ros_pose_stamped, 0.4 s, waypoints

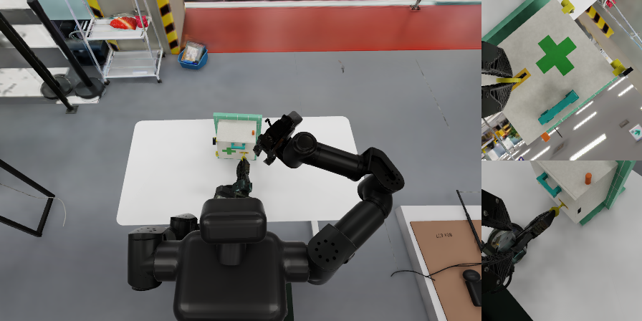R 421 -98 302, 14 15 -98, -68 -71 -21, 28. L 519 -28 104, 100 -4 0, -3 -62 78, 6. Camera -122 -30 1256, 49 1 -87, 1 -100 -1
right_pose: {position: {x: 0.4207, y: -0.0977, z: 0.3022}, orientation: {x: -0.923, y: 0.371, z: -0.038, w: 0.099}}
right_gripper: {position: 0.0278}
left_pose: {position: {x: 0.5191, y: -0.0277, z: 0.1044}, orientation: {x: 0.645, y: 0.292, z: 0.630, w: 0.320}}
left_gripper: {position: 0.0060}

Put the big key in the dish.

right_pose: {position: {x: 0.4208, y: -0.0979, z: 0.3023}, orientation: {x: -0.921, y: 0.371, z: -0.040, w: 0.107}}
right_gripper: {position: 0.0282}
left_pose: {position: {x: 0.5247, y: -0.0280, z: 0.1049}, orientation: {x: 0.670, y: 0.227, z: 0.658, w: 0.259}}
left_gripper: {position: 0.0000}
